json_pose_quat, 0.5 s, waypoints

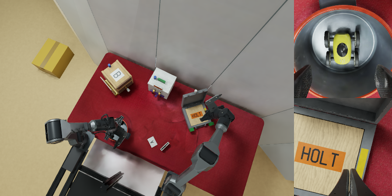R 478 -336 96, 20 27 -94, 82 -57 1, 0. L 137 134 104, 0 0 -100, -99 17 0, 71. Camera 99 -110 1290, 24 13 -96, 42 -91 -1
{"right": {"position": [0.478, -0.336, 0.096], "rotation": [0.074, -0.872, -0.459, -0.153], "gripper": 0.000}, "left": {"position": [0.137, 0.134, 0.104], "rotation": [0.003, -0.644, 0.765, 0.000], "gripper": 0.071}}

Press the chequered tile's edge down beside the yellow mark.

{"right": {"position": [0.481, -0.336, 0.092], "rotation": [0.074, -0.873, -0.458, -0.153]}, "left": {"rotation": [0.002, -0.644, 0.765, 0.000], "gripper": 0.072}}
